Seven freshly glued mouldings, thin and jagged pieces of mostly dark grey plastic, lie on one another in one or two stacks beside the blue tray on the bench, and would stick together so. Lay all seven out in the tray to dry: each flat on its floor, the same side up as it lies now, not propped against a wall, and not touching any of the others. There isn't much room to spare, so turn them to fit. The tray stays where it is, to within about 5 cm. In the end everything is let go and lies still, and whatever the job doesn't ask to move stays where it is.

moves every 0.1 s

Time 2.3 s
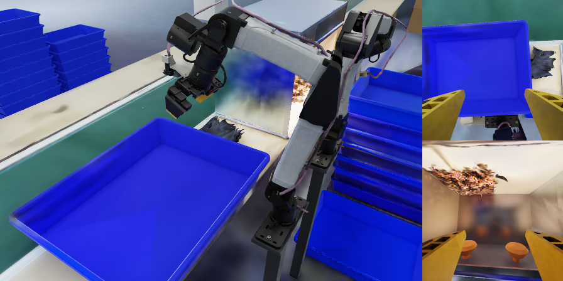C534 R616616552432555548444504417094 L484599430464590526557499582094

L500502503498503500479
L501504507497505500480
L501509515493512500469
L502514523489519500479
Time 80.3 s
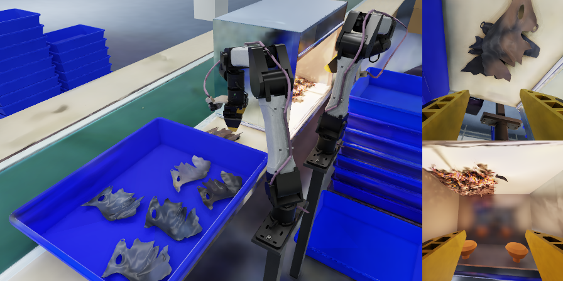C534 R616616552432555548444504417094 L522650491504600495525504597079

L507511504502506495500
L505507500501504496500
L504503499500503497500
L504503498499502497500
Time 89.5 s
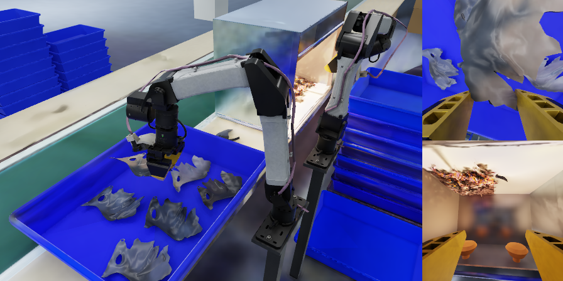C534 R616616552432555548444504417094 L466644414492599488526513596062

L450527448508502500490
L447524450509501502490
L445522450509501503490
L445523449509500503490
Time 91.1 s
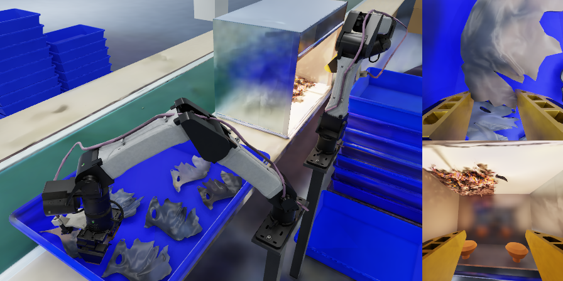C534 R616616552432555548444504417094 L433667374491600499516502599063

L502513508504501499514
L502512507504501499511
L501508504
L500504502
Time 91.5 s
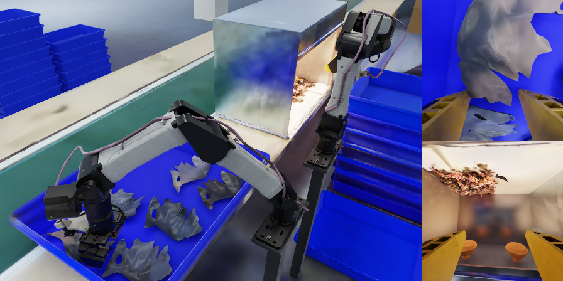C534 R616616552432555548444504417094 L433670375492600503517499599074

hold
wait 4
L502495498
L503492497
L503482498499500500492
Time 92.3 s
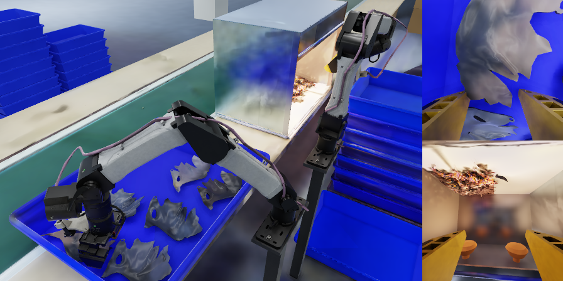C534 R616616552432555548444504417094 L433671375492600503517498598073

L503472500499501500492
L508463511499504500490
L512454522499508502494
L521449540498514504500
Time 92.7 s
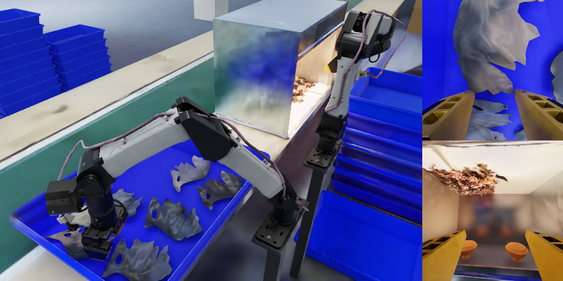C534 R616616552432555548444504417094 L436666378494600504521498598062

L530449557498520505500
L536454566498524504500
L536460567498525504500
L536466564498524504500
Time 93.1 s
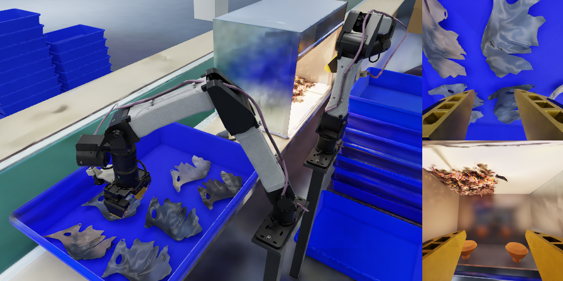C534 R616616552432555548444504417094 L447654400492600505545499589062

L538469562498524503500
L539470562498524503500
L539470562498524504500
L540472562498523503500
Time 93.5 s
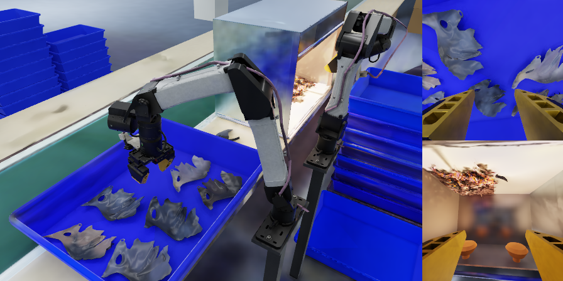C534 R616616552432555548444504417094 L459647423492599507568500573062

L541474561497523503500
L541477560497523503500
L542478558497522503500
L542480557497521503500
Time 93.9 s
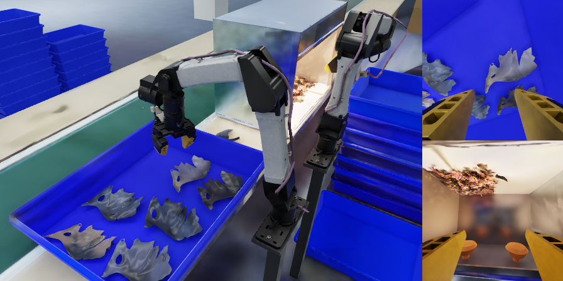C534 R616616552432555548444504417094 L473642446494599508587501550062

L540479558497521503500
L537479560499520503500
L534481562499520503500
L534492562499520501500
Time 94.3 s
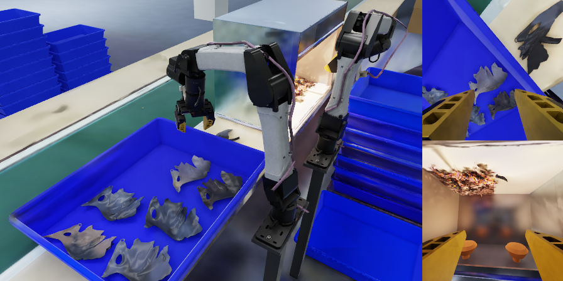C534 R616616552432555548444504417094 L487638468495599510597503523062

L535499562498520499500
L535506561499520498500
L535509562500521496500
L535518560502521494500
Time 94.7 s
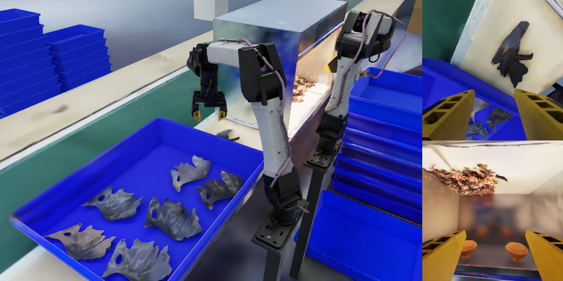C534 R616616552432555548444504417094 L499642489500600509600500500062

L535525560503521492500
L530530550503518492500
L525530544504516492500
L515522530505511494500
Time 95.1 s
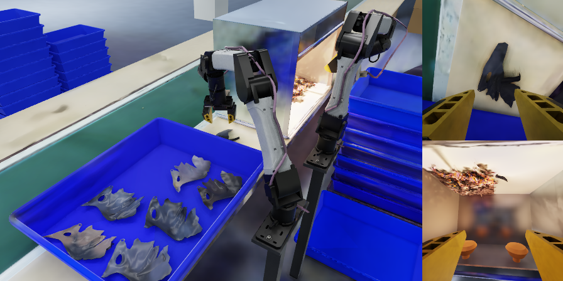C534 R616616552432555548444504417094 L509655503511599507598490481062

L508513521505507497500
L503502514505503499500
L501497511505502500500
L502497508503501500500
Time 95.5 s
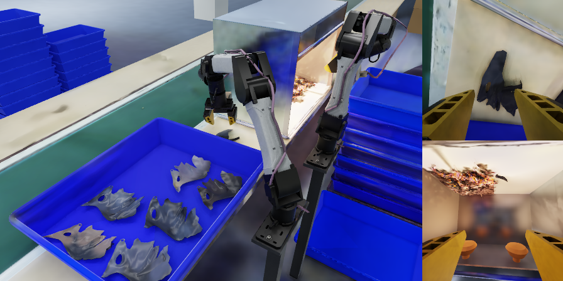C534 R616616552432555548444504417094 L509657506513599510597489478062

L502497506
L502497504
L502497504
L502497504
L502497504
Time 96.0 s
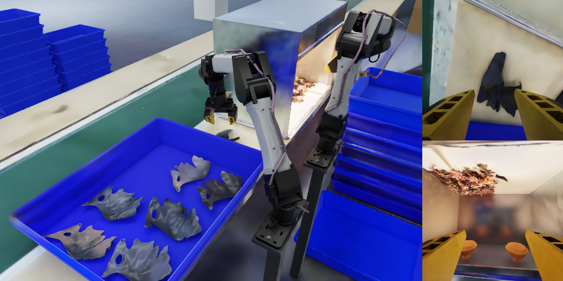C534 R616616552432555548444504417094 L510657507513599510597489477062

L501498503
L500499502
hold
hold
L499504500498500501500
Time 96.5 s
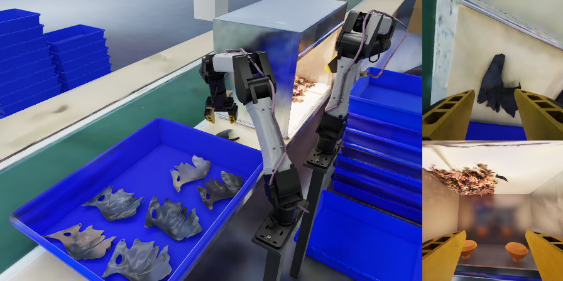C534 R616616552432555548444504417094 L510657508513598511597490476062

L499508501496500501500
L499514500492501502500
L499519498489501503500
L499523494489500503500
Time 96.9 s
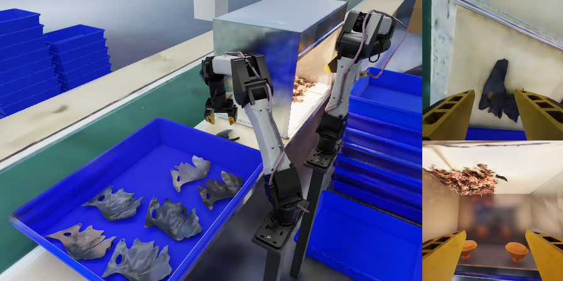C534 R616616552432555548444504417094 L510661511513599508596489475062

L499525491490500504500
L498523490492499503500
L498522491494499503500
L498520492495499503500
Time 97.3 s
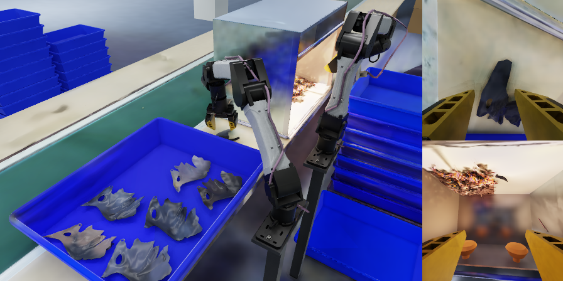C534 R616616552432555548444504417094 L511667510512599503596489475062

L499519492496499503500
L498514493496499502500
L498510493497498502500
L498507493497498502500
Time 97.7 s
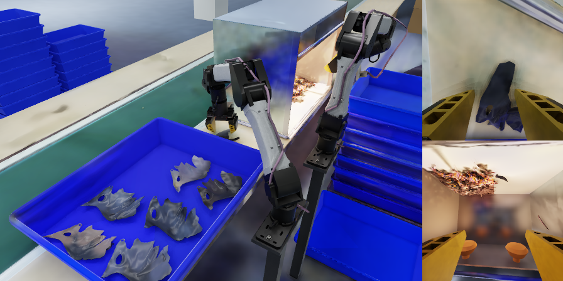C534 R616616552432555548444504417094 L511669510512599502596489474062

L498506492497498502500
L498505492496498502500
L498504492496498502500
L498503493497499502500
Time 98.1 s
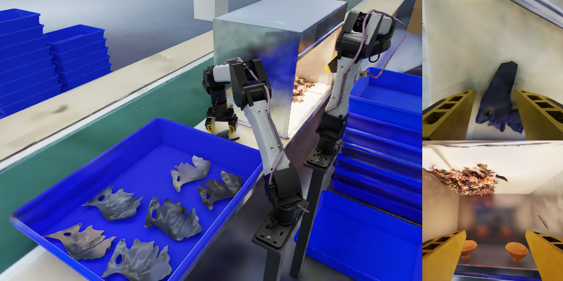C534 R616616552432555548444504417094 L510670510511599502596490475062

L499502493497499501500
L500501495
L500498499
L500498499
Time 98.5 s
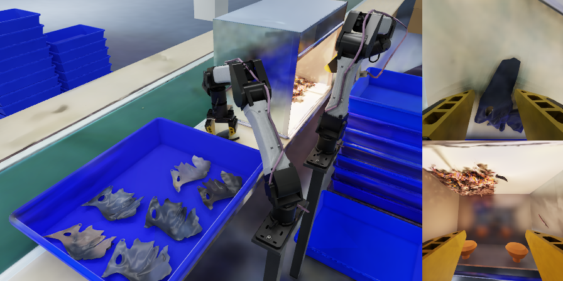C534 R616616552432555548444504417094 L510671508510600500597490476062

L500498499
hold
hold
hold
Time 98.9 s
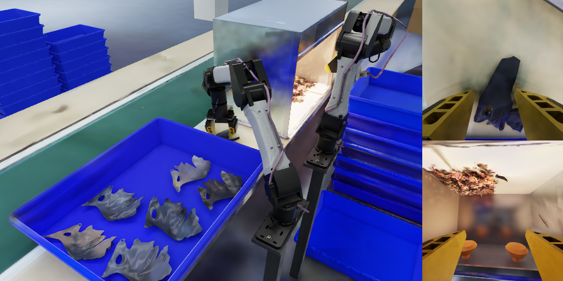C534 R616616552432555548444504417094 L510671508510599499597490477062

L500498501
L500498501
L500498502
L500498502
L500498501501500500492
L500498502501500500492
L500498502501500500484
L500498502501500500484
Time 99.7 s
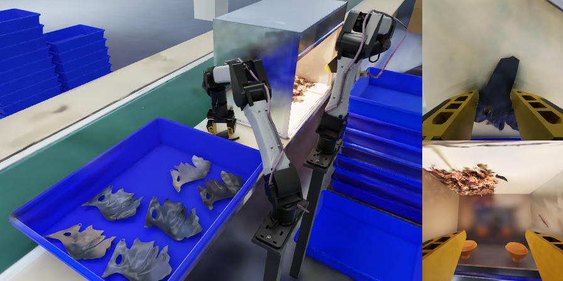C534 R616616552432555548444504417094 L510671508510599499597490477050

L500499502501500500484
L500498502501500500484
L500498502501500500492
L500499502501500500492
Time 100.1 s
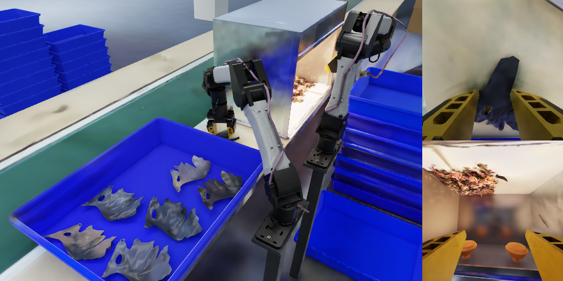C534 R616616552432555548444504417094 L510671508510599499597490477049

L500495502501500500492
L500491502
L500481501
L500472500
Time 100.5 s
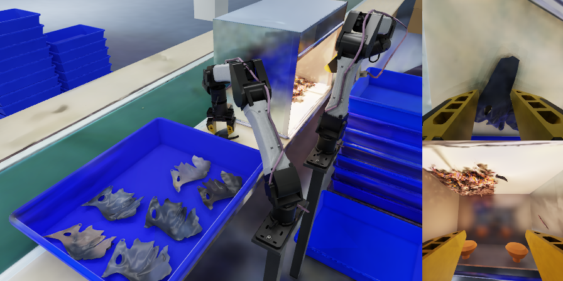C534 R616616552432555548444504417094 L510669509510600500597490476049

L501471498
L501472497
L502481494
L503487494
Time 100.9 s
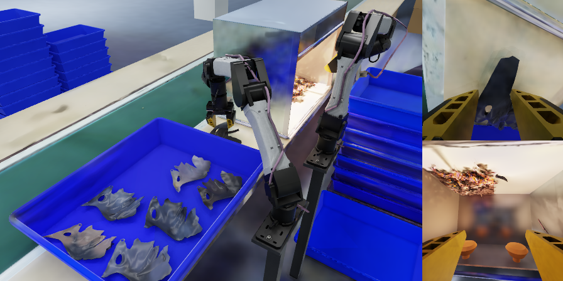C534 R616616552432555548444504417094 L510663509510600500597491476049

L502491495
L501492497
L501492498
L501492499
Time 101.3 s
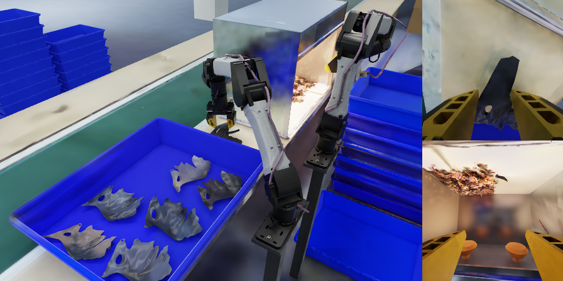C534 R616616552432555548444504417094 L510663508510599498597490477049

L500492499
L500493500
L500496500
hold
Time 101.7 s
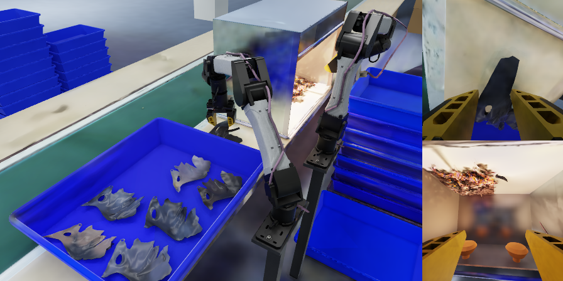C534 R616616552432555548444504417094 L510661508510600499597490477049

hold
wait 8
L500496500500498500490
L499490500500496500490
L497480499499487500490
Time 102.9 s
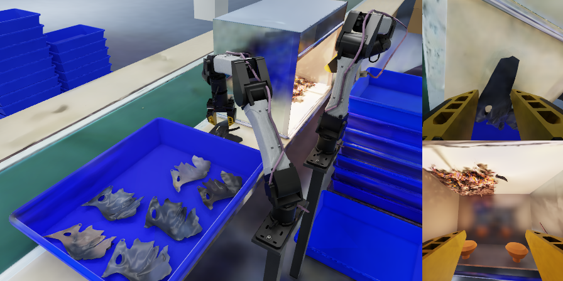C534 R616616552432555548444504417094 L510659508510599500597490478049

L496472498499478499490
L494469494497467498490
L491470488496458496490
L486471482495452495490
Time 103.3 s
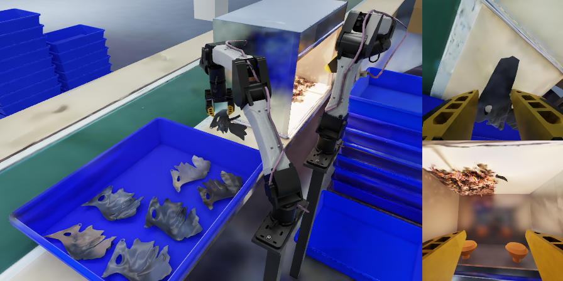C534 R616616552432555548444504417094 L508649509510599504599489506049

L483473478495450494490
L479471473496449494490
L476470470497449494490
L470473464499450494490
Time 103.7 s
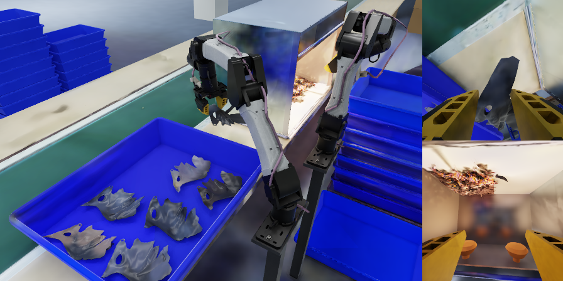C534 R616616552432555548444504417094 L500640501513599508584485552049

L466481458498451492490
L462491452498454491490
L457497453500456491490
L455503450501460491490
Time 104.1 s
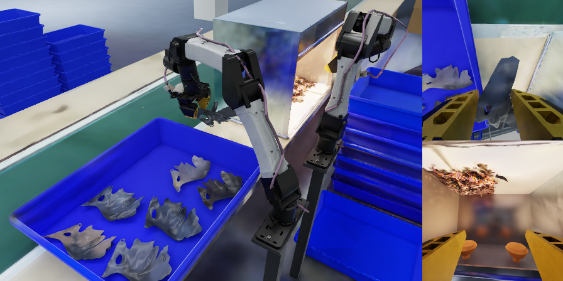C534 R616616552432555548444504417094 L487636485517598513549480585049

L453504451502462492490
L452507451502465493490
L451509451501466493490
L452514451500468494490
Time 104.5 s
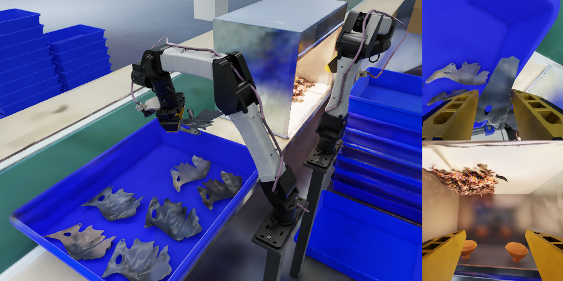C534 R616616552432555548444504417094 L470636467517596522512476596049

L451518450499468494490
L451528452496469496490
L450538453494468496490
L450550459490468500490
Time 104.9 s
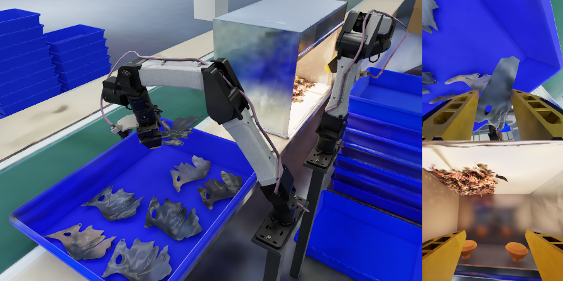C534 R616616552432555548444504417094 L454640451511596526479477595049

L450557462487467503490
L455563470484470507490
L460568475483472509490
L470565483486479508490
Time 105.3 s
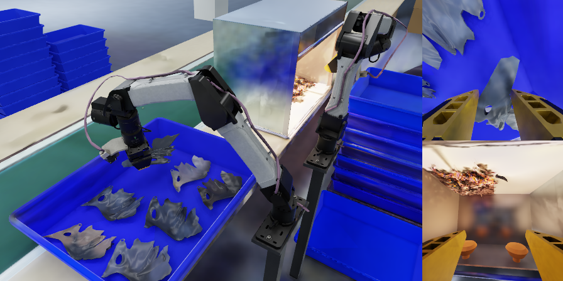C534 R616616552432555548444504417094 L444655442501599517454485587049

L477559488489485507490
L483545492493491505490
L488536494494495504490
L493527495495497502490
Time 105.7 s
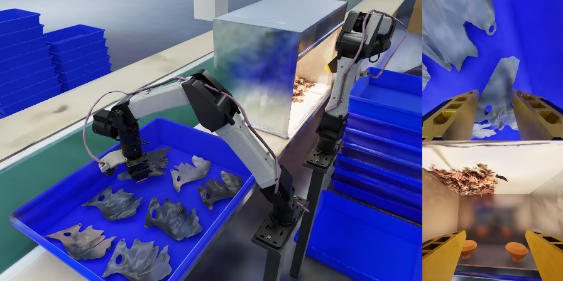C534 R616616552432555548444504417094 L439664441494599513447486584049

L496523495495498500490
L499521495495498499490
L500520494495498498490
L501520494495498498514
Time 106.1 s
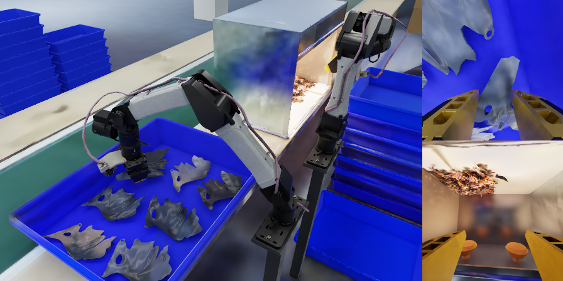C534 R616616552432555548444504417094 L438665441493599513447485583050

L502520494495498498512
L502518495495499498509
L503512496497499498500
L501505499
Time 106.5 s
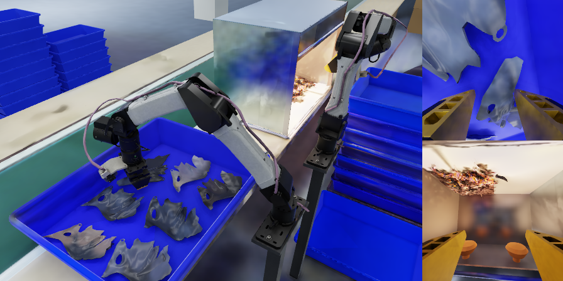C534 R616616552432555548444504417094 L439670439495599509445489583060

hold
hold
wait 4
L499495501
L498492501
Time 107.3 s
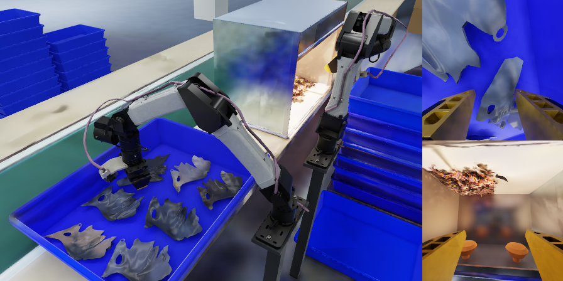C534 R616616552432555548444504417094 L439670439494599509445490583060

L498481501
L497470501500501501500
L495459492500505504500
L496451482500509506500
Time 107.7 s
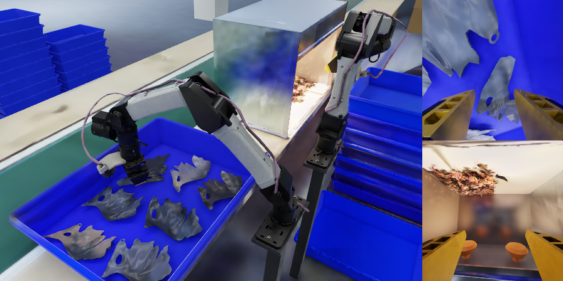C534 R616616552432555548444504417094 L438665439495600508446490584060

L493443463500518511500
L487433449500524516500
L483431438499529520520
L486438436497533521520
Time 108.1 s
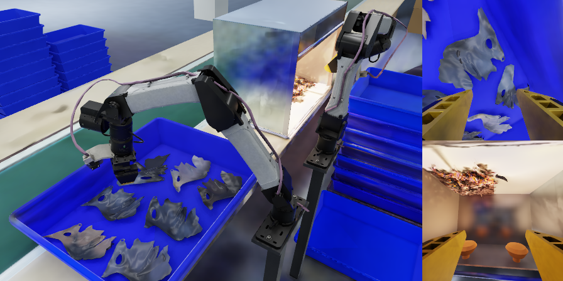C534 R616616552432555548444504417094 L434649423483598510464485592074

L489447440494537520525
L487450443493539521514
L483449446493539522508
L482446446492539524500
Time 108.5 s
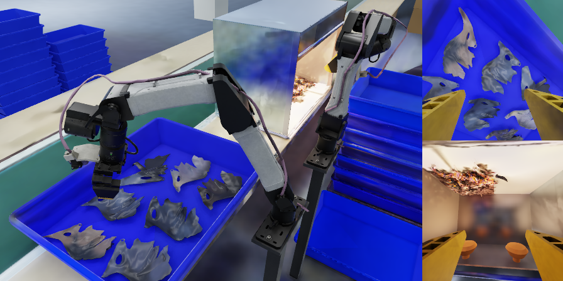C534 R616616552432555548444504417094 L432639402472596510494488599093

L481444453492536524500
L481443460492533525500
L484449475494527521500
L488457485496522518500
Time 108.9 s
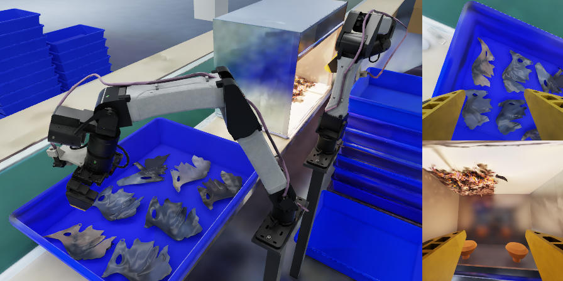C534 R616616552432555548444504417094 L428630387461591512520496598093

L491465496498516514500
L494472502500511511500
L495474503500508509500
L495475503501505509500
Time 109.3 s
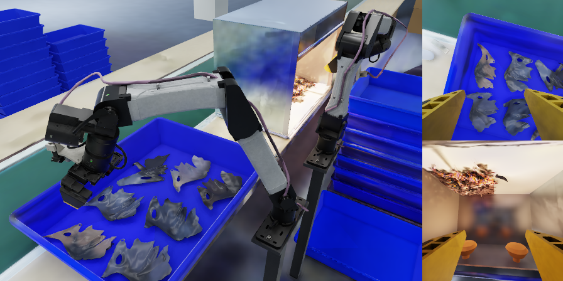C534 R616616552432555548444504417094 L427628387459590514528498596093

L495475502501504509500
L495475502501504508500
L495476501501503508500
L496481500501502507500
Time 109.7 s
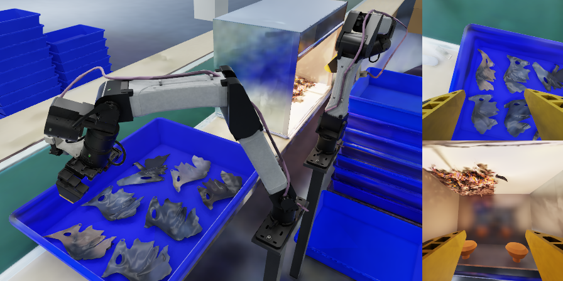C534 R616616552432555548444504417094 L426623387455588516532499595093

L499490500501501503500
hold
L498504500
L499506500
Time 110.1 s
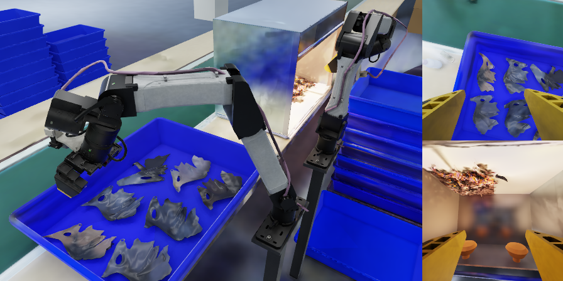C534 R616616552432555548444504417094 L426620388452586517532500595093

L499506499
L499506499
L499506499
L499507499
L500507500
L500506500
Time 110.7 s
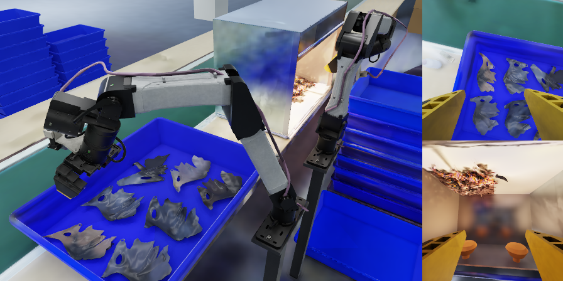C534 R616616552432555548444504417094 L426621387453587517532499595093

L501503500
hold
hold
hold
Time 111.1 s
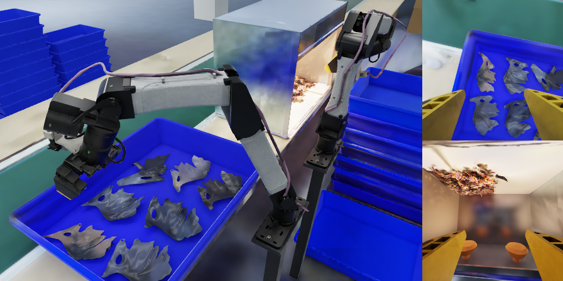C534 R616616552432555548444504417094 L426622387453587517532499595093

hold
hold
hold
hold
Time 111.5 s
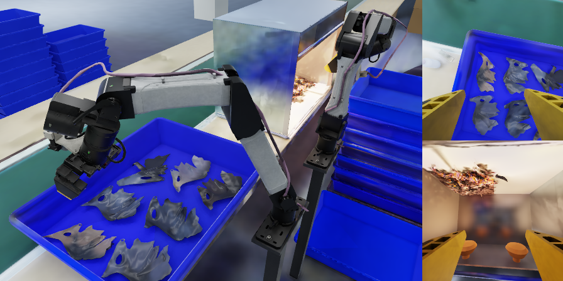C534 R616616552432555548444504417094 L426622387453587517532499595093

hold
hold
hold
hold
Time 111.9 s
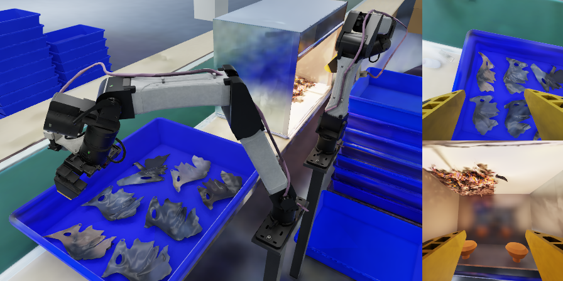C534 R616616552432555548444504417094 L426622387453587517532499595093

done
